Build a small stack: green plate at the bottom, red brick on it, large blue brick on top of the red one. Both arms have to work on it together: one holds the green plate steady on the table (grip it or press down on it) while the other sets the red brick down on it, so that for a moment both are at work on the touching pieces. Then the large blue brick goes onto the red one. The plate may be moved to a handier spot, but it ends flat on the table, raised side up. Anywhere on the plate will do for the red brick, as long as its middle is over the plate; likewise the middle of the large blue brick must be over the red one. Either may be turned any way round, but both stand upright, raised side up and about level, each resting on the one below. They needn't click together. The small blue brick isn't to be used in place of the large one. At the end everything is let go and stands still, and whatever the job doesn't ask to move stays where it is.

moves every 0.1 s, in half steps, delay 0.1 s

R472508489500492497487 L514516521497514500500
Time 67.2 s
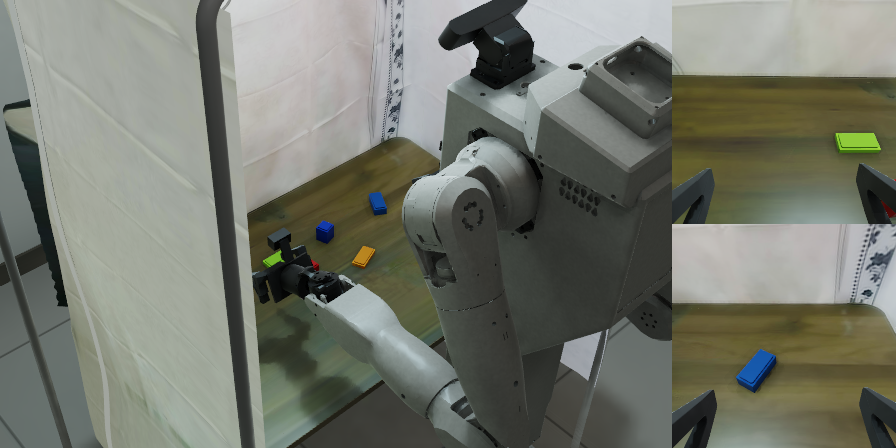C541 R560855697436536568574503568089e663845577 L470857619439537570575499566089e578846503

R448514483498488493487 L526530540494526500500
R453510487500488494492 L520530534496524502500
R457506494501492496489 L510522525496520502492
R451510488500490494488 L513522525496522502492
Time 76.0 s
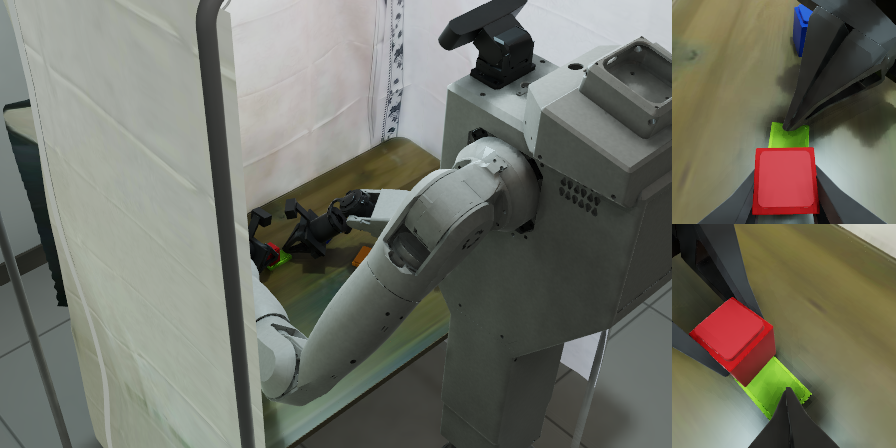C541 R477887664422562503505500600000e621853624 L470884657554559559574500433031e493837531

R506512500 L504512504
R506512500 L504510501
R506512500 L503510500
R506510500 L503510500
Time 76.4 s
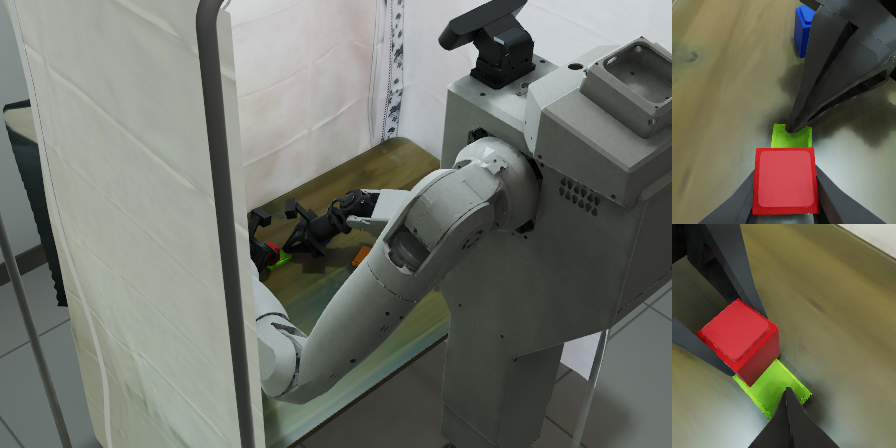C541 R477887664422562503505500600000e621853624 L470884658555559559574500432030e493837532

R506510500 L503508500
R504510501 L503508500
R506510500 L503508500
R504508501 L503506500
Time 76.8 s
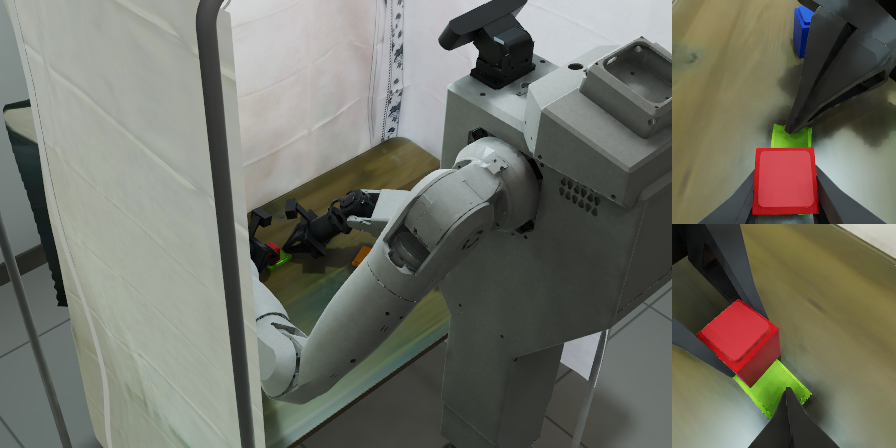C541 R477887664422562503505500600000e621853624 L470884658555559559573500432030e494837532

R504508501 L503506500
R503496500 L501506501500500500519
R501484501 L501506501500500500519
R509458502 L503502500500500500515
R510430504 L500488500
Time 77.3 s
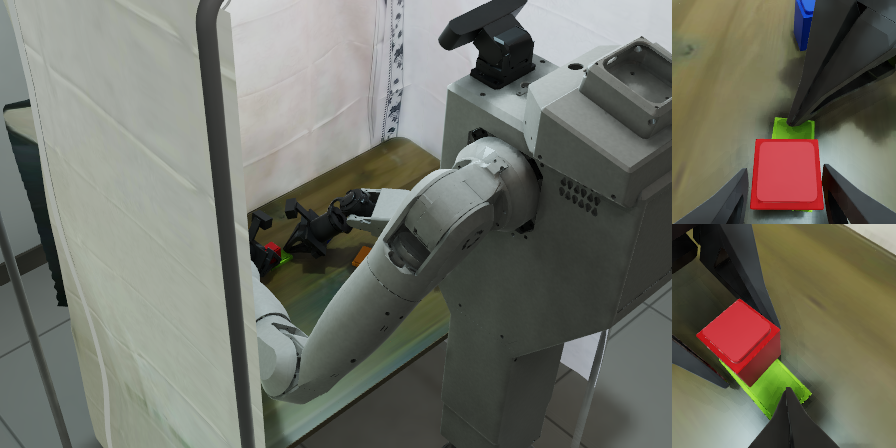C541 R479887664424565504506501600000e622853624 L471887658555560559573500432047e494837532

R506434503 L499486501
R528426514502500507500 L488458492
R559424524502502507500 L483430482
R577442531502508507500 L505424497501496501500
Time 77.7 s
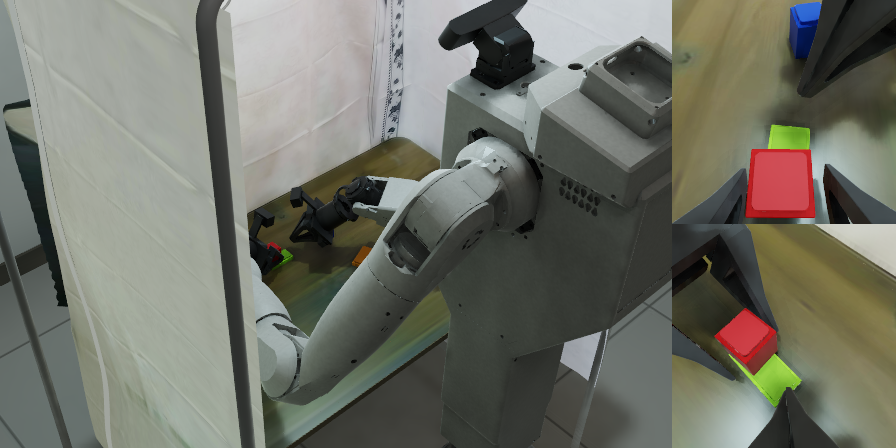C541 R485875666424564505507500600000e627854625 L472881657556559559573500432047e494837531

R574464526502512507500 L528442514500492503500
R560476511500510508500 L550454526501492501500
R558478504500510508500 L570480533500490497500
R559474515502514510500 L567492539500482497500
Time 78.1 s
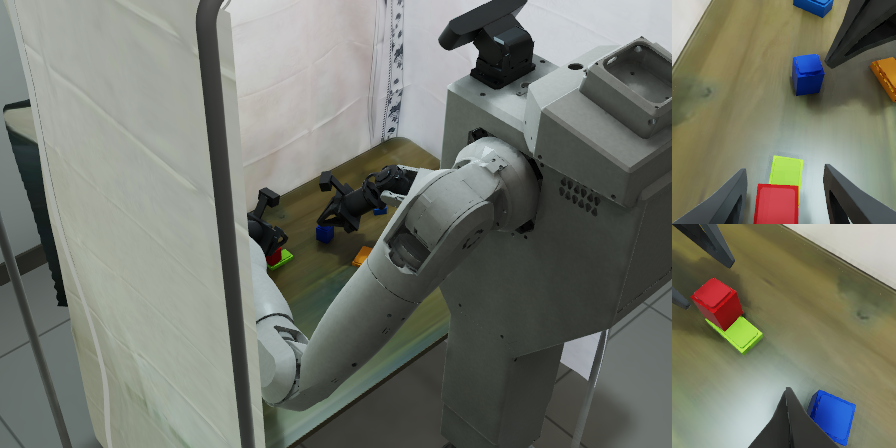C541 R500872671423563512515500599000e639854621 L477870661549560563578501438047e496838528

R555474520502514510500 L561496536501480499500
R556478515502514510500 L566496538503478497500
R559478518502516510500 L566498540501476499500
R547480510502514510500 L556498534501480499500
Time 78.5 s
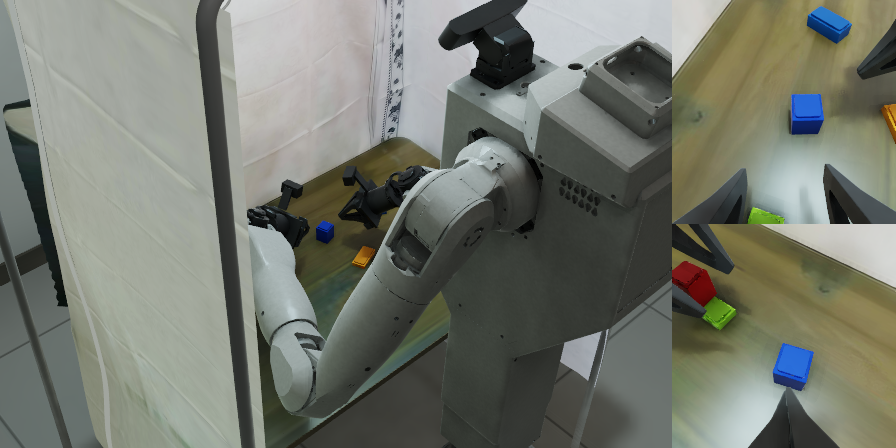C541 R513871676423560522527498596000e648854613 L488871669538560571588501452047e505843529

R549482512502516510500e528494445 L557496535503478497505
R553478516503516511500 L557500538501472499505
R539476511502514513500 L551502530500478497500
R546484512502514510500 L563502532501480496500
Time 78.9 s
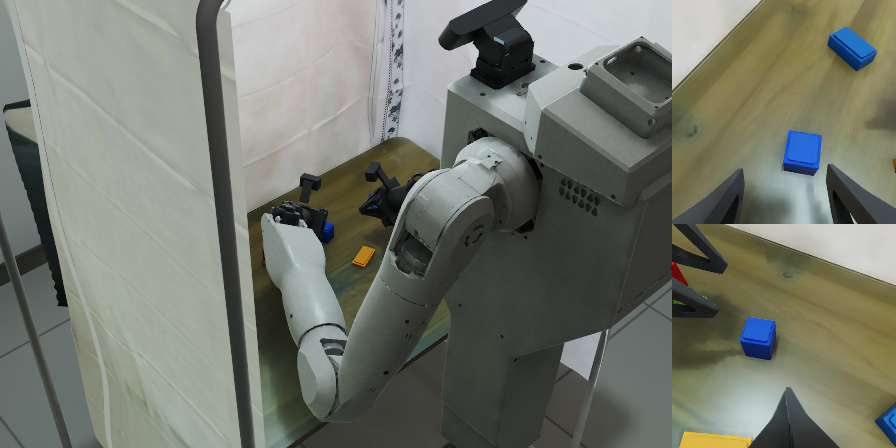C541 R524870680424556532538498593000e655852604 L498871676526559576594502467051e518849532

R552482517502516510500 L556504540501472499500
R540480515502512510500 L540500530501478499500
R542482511502512510500 L558502534503482494505
R546480515502514510500 L557504538503474497505
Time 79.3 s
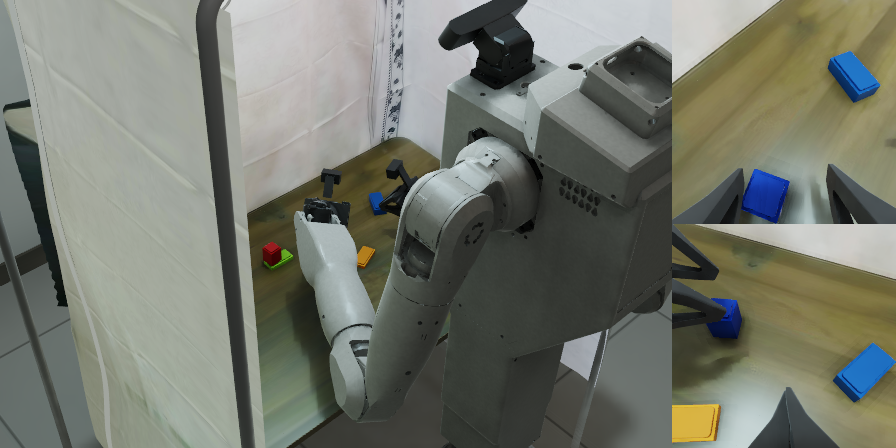C541 R534871684426554540546498589000e661850596 L508873682514559579598501482053e533853536

R539478516502512510500 L540504530501476499500
R539484513502512510500 L564504536501480493500
R543482518502512510500 L559506542500476497500
R538482515503510508500 L540504536501476499500
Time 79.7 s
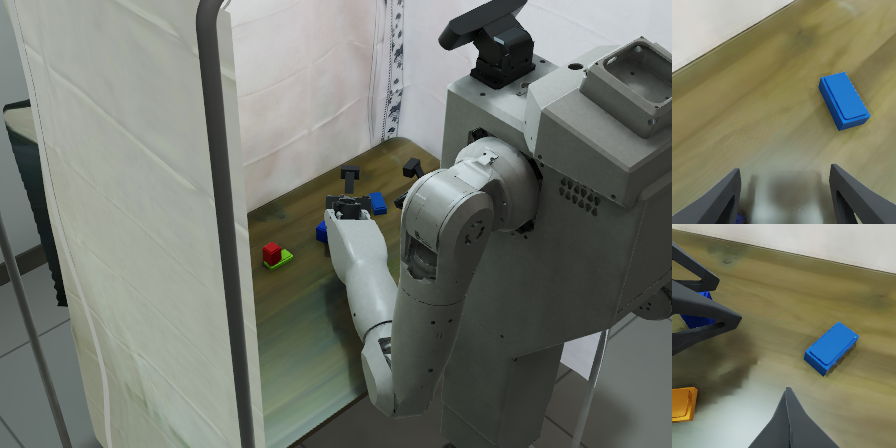C541 R544870688428551547555500584000e665848590 L514874689497559581600503502055e548854542

R540484515503508508500 L559508539503482494500
R519482509502504507500e506494484 L538508523501490496500e538498518
R501482501e500498492 L515508508e496500502
R490480499e494502497 Le466502491
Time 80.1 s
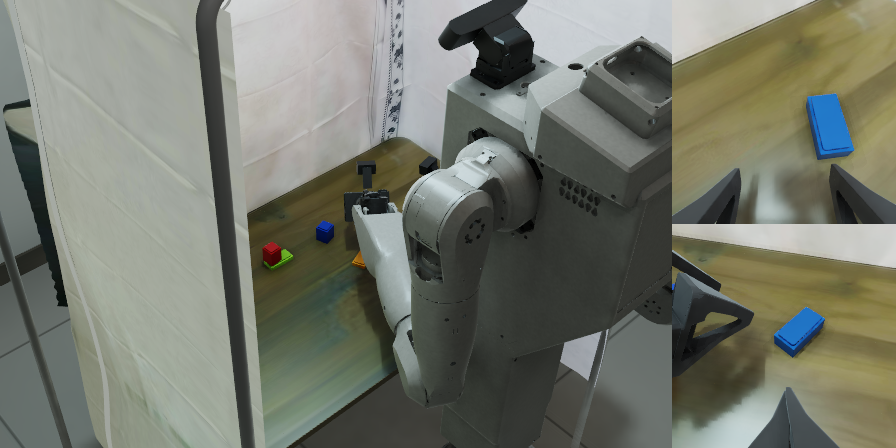C541 R552871690430550551559499581000e667846587 L526876694494559581600499508055e559854547

R509478508502502507500 L498502514500488503500
R509478511502504507500e501498493 L505502515500490503500e503498511
R502480507503502505500e500498494 L521498516e490500505
R490482499e497500497 L517496505e470502495
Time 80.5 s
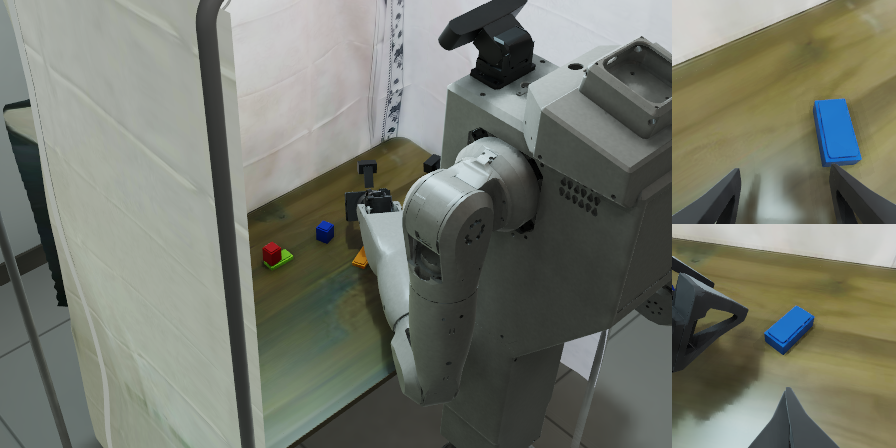C541 R554871691431550552560499580000e668846586 L529876696491559580599499512055e558854547

R506480505502502507500 L495504509500492503500
R507480507502502507500 L491504510500490503500
R502482504e500498494 L511500512e493500507
R502480504503500505500 L526502518e492500509
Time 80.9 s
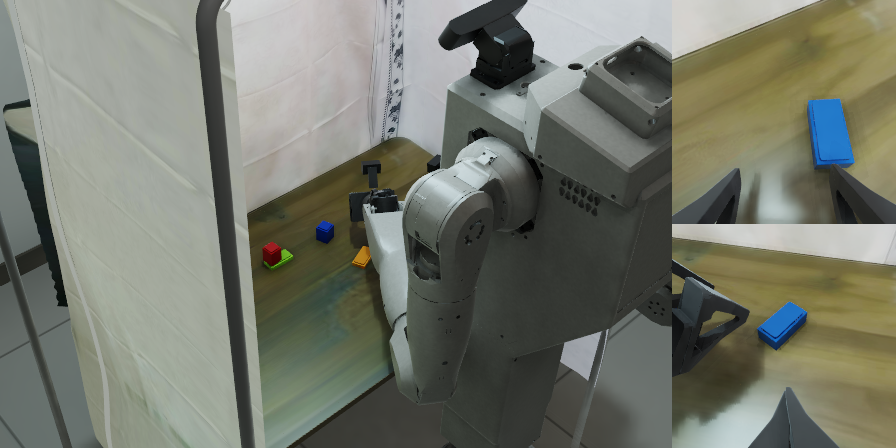C541 R556871692431550553561499579000e669845585 L528877697486559579599500517055e557854548

R499480504503500505500e501500499 L508506512e480500504
R503480505502500507500 L495508514500494503500
R507482507 L508506518
R505480507e504498501 L512504514e485500508
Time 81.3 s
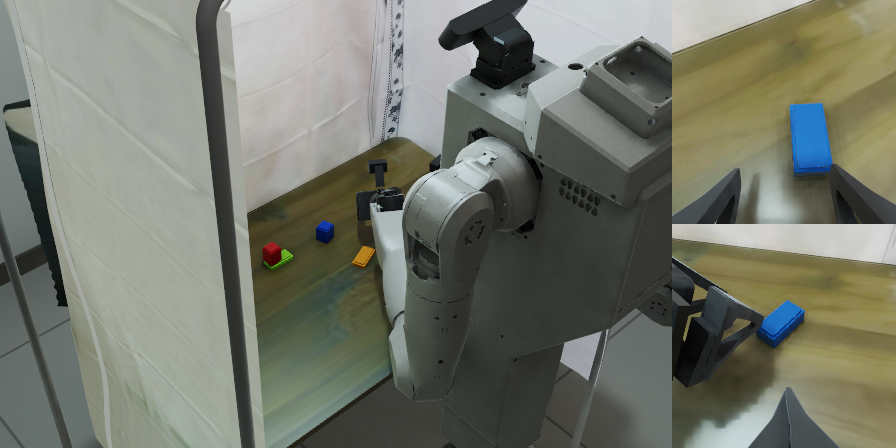C541 R558871693431549554562500579000e670845584 L529879699483559579598502519055e556854549

R502480504 L516502515501498499500e482500508
R500478506503498505500 L505502515
R502480504 L492504512
R503480505 L502506513501498499500
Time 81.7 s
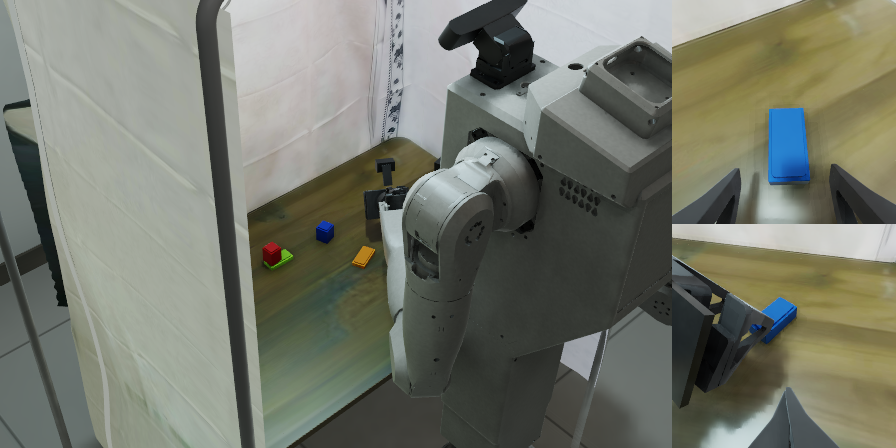C541 R560871693431549554561500579000e671844584 L533881701484560579598501519055e555854551

R502480504 L506502514
R500480506 L509502514e491498510
R499480504 L506502511500498500500e484500509
R495480503 L502498510
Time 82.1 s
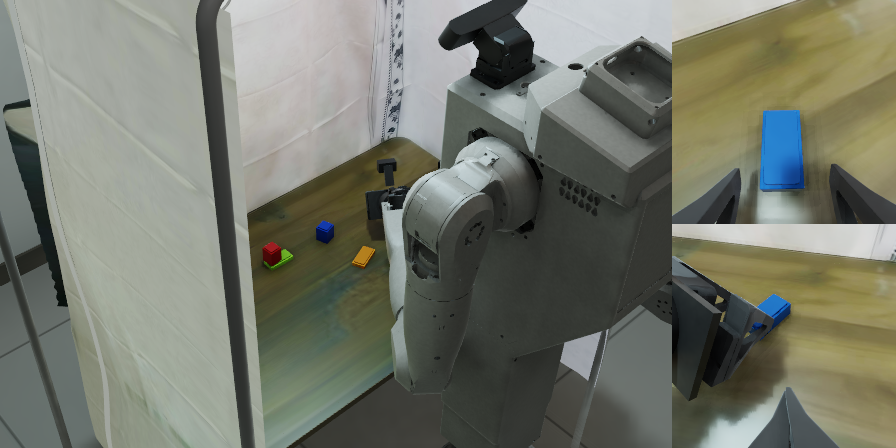C541 R562871694431549554561500579000e673844584 L536882704483559579598501520055e556854553

R493480502 L490498502
R490478502 L489500501
R490478502 L492500500
R490478502 L494500500
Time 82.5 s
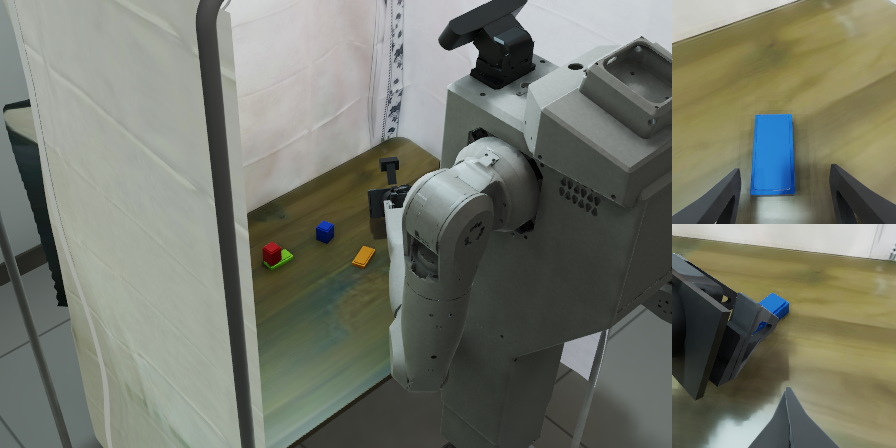C541 R562871694431549554561500579000e673844584 L535882704483559579598501521055e555854553

R490480502
R493484502
R496492502
R497494500
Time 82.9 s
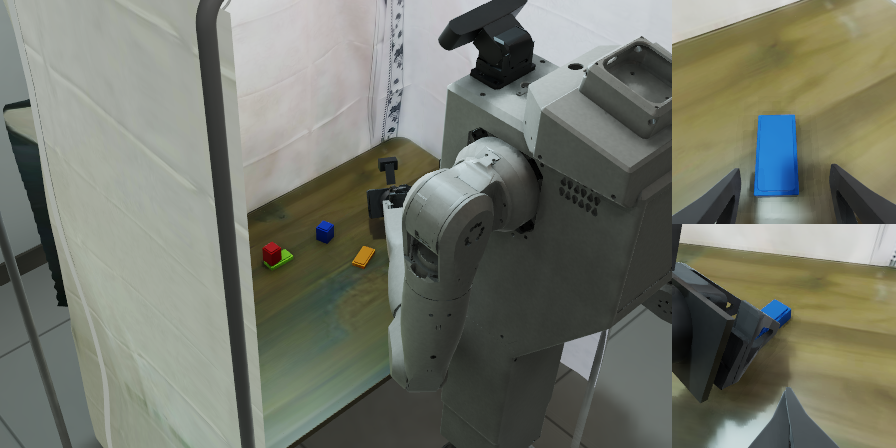C541 R562870694430547553561500579000e673844584 L535882704483559579598501521055e554854553

hold
hold
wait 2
L492512517501498499500
L485524532501496499500
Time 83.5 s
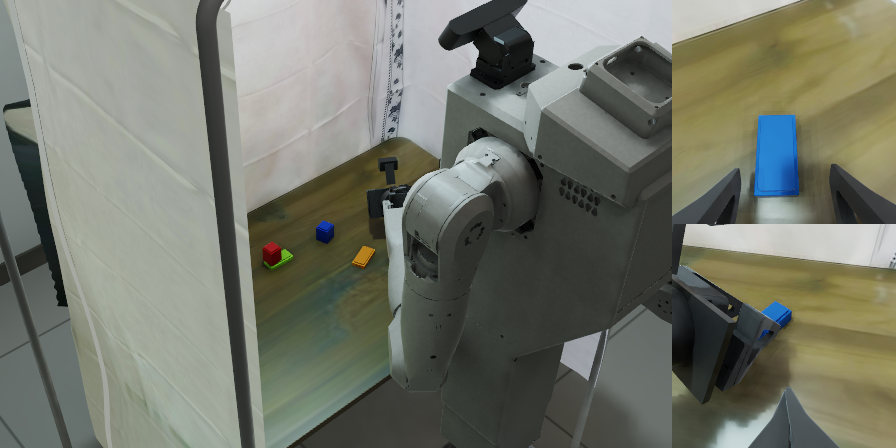C541 R562869694430547553561500579000e673844584 L534882705482559579598501521055e554853555

L481534536
L491526540
L497518527e476496524
L504514514e474498511
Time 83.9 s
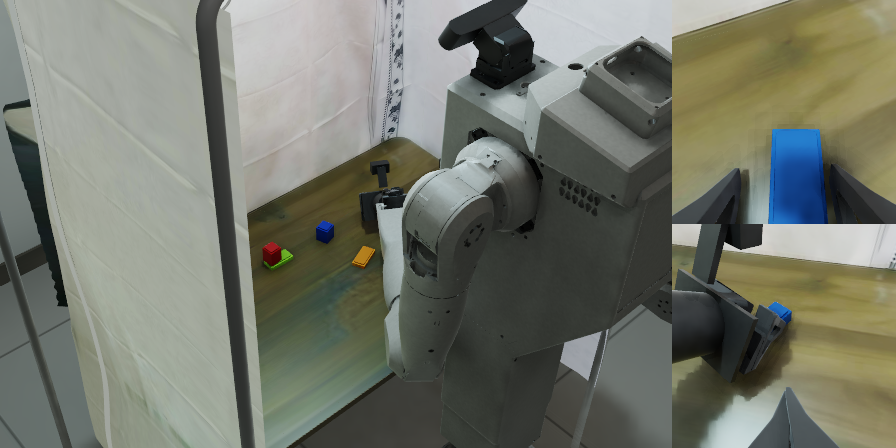C541 R562869694430547553561500579000e673844584 L531889711481559578597500523055e552853559

L502506504500500503464
L493504499500498503464
L497502497499500501477
L501502499500500500490
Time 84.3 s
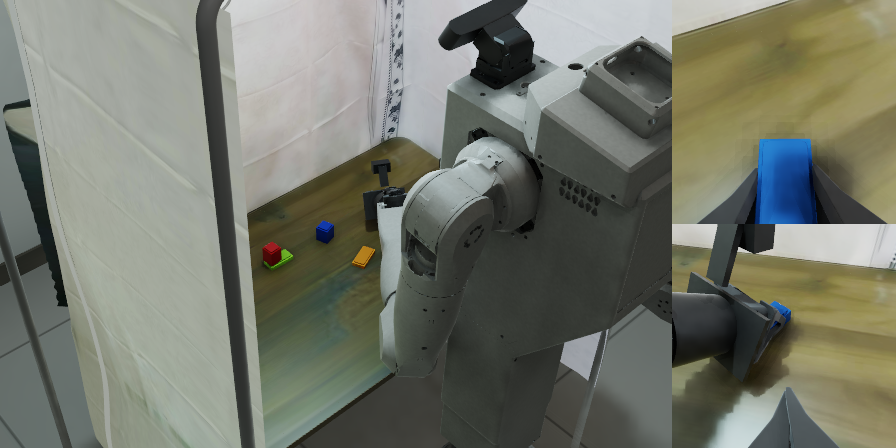C541 R562869694430547553561500579000e673844584 L531889712481559579597500523031e550852561

L503502500500500500490
L504502498500500500490
L501490499
L501480501
L501452501
L500432500e483500501
L499446501e483500501
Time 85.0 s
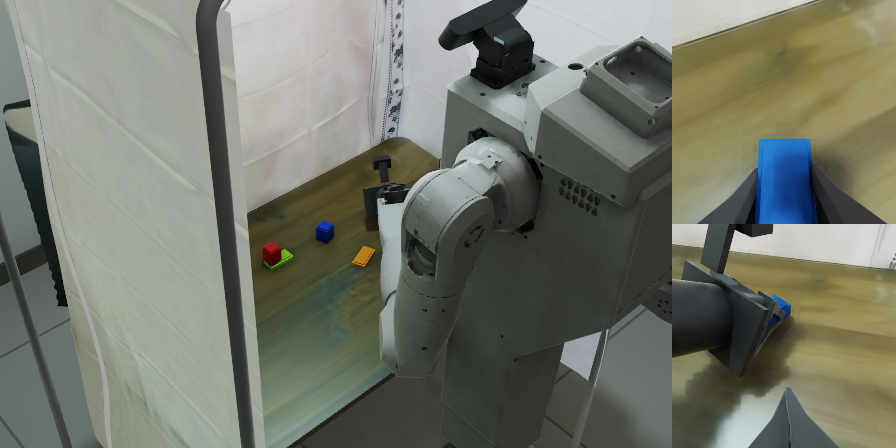C541 R562869694430547553561500579000e673844584 L531882711481559579597500524031e549852560

L499478501
hold
L500504497
hold
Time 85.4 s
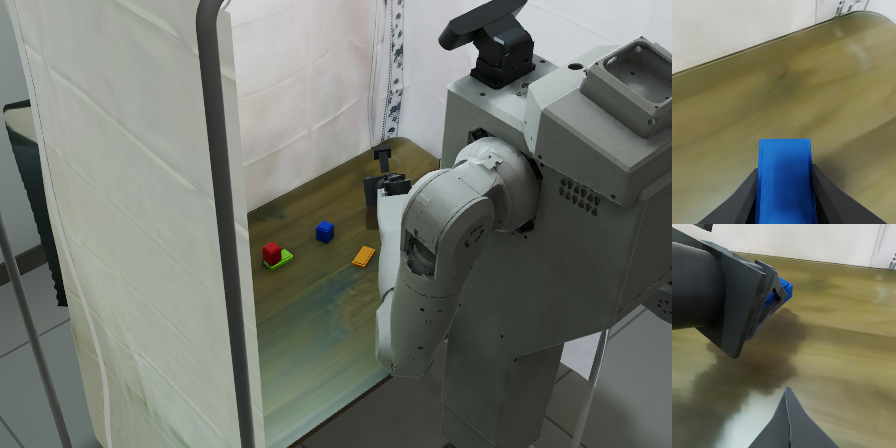C541 R562869694430547553561500579000e673844584 L531879712481558579597500523031e548852561

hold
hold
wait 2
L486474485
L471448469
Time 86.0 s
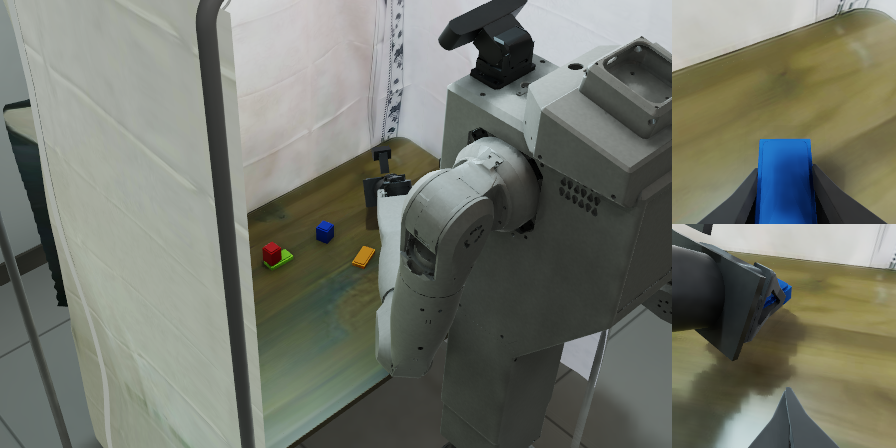C541 R562869694430547553561500579000e673844584 L531879711481559579597501523031e547853559

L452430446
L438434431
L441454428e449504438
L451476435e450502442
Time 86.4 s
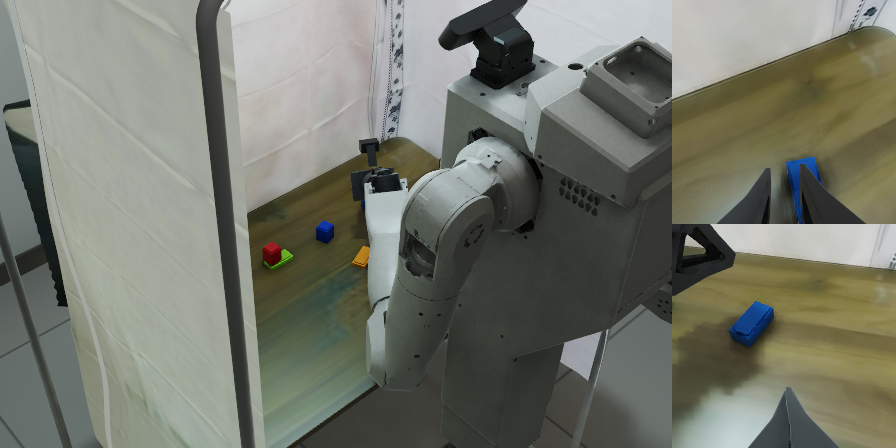C541 R562869694430547553561500579000e673844584 L520865700481557580597500524018e542853551

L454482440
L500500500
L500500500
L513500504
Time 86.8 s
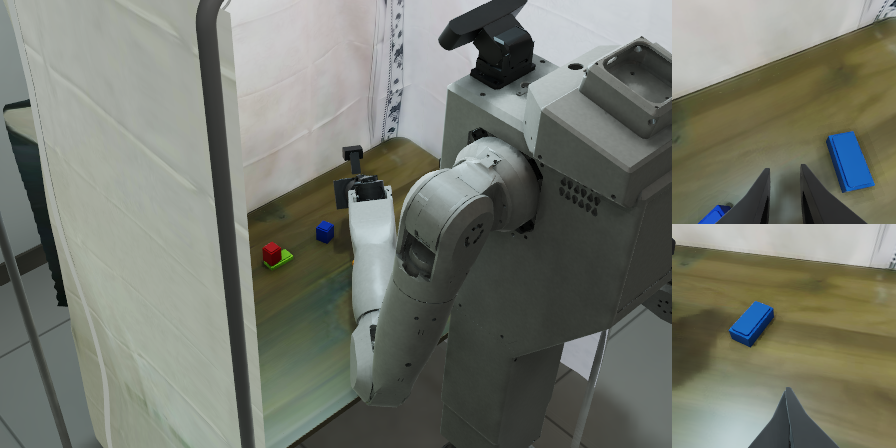C541 R562869694430547553561500579000e673844584 L516866694480560578597502524019e536853544

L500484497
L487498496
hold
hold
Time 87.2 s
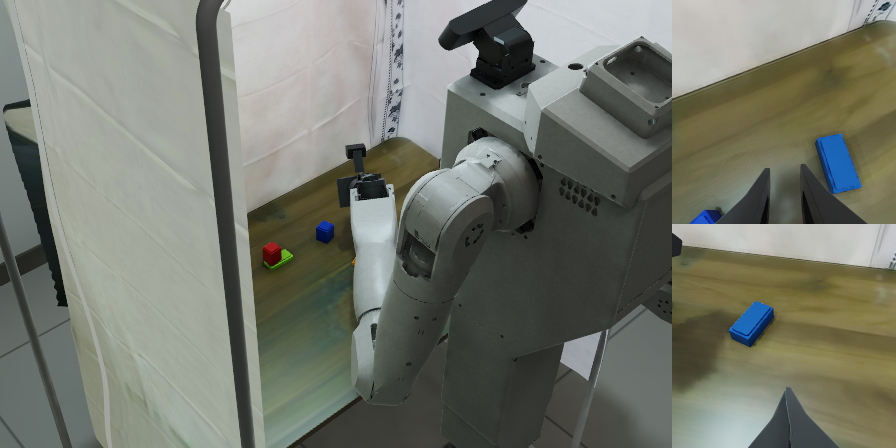C541 R562869694430547553561500579000e673844584 L516864693481558579597500523019e537853545

hold
L526490510500494500516
L553480518500488500516
L558484520500492497510
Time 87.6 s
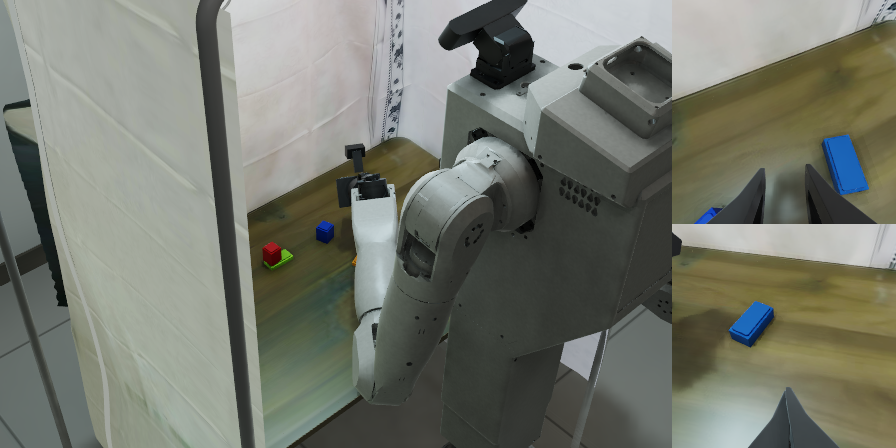C541 R562869694430547553561500579000e673844584 L516863694474558577596504529033e540854546

L562514521501492496523
L538544515501484499522e545500513
L530562511499480499513e542500511
L536542508498492496500
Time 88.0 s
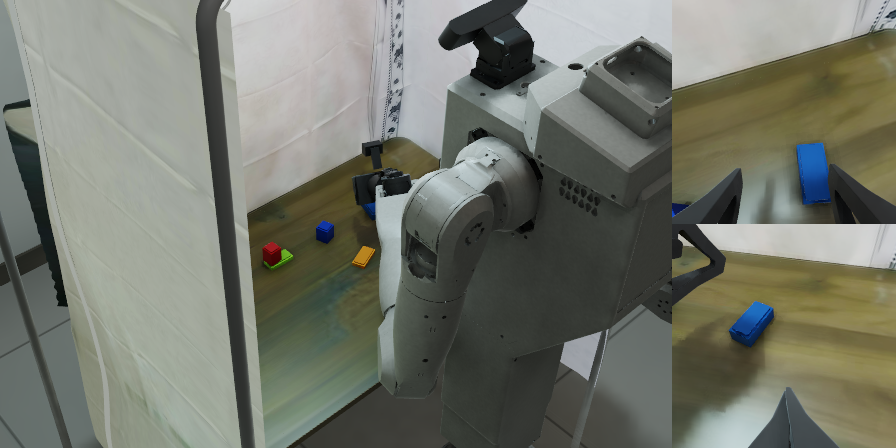C541 R562869694430547553561500579000e673844584 L525869697468558575593503537054e550854550

L519530509500496497505
L506526511503496500505
L498532509500494500500
L502530507
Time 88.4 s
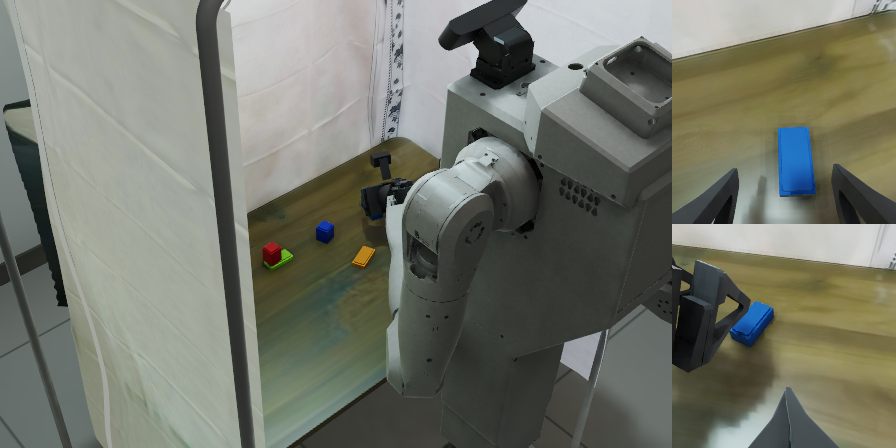C541 R562869694430547553561500579000e673844584 L529876698467559574592502540058e552854550

L503518508500496500500e485500508
L503514508e481500507
L503512508
L493514505500496500500
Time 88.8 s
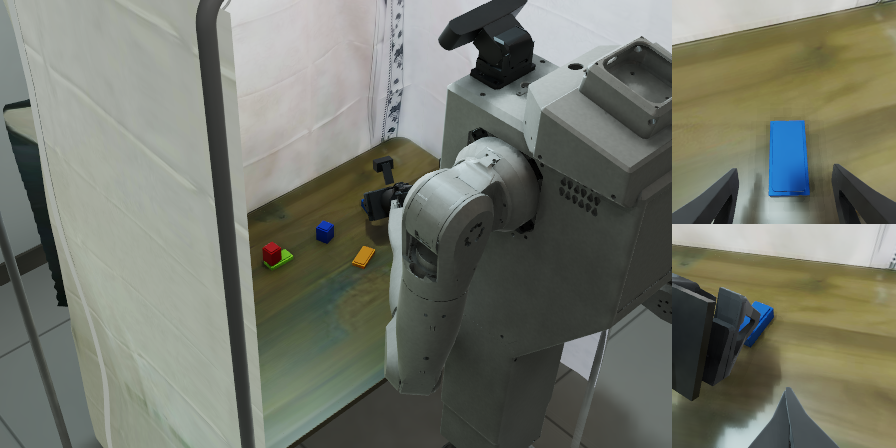C541 R562869694430547553561500579000e673844584 L530879700466559573591501541058e552854551

L496516502
L499514504e489500503
L502504504e487500502
L502498504
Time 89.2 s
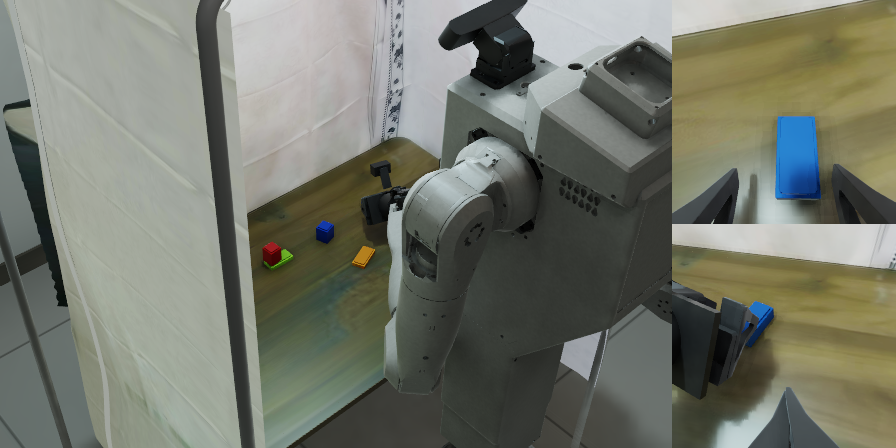C541 R562869694430547553561500579000e673844584 L530882700465560572590502543058e551854552

L496498502
hold
L496498502
hold
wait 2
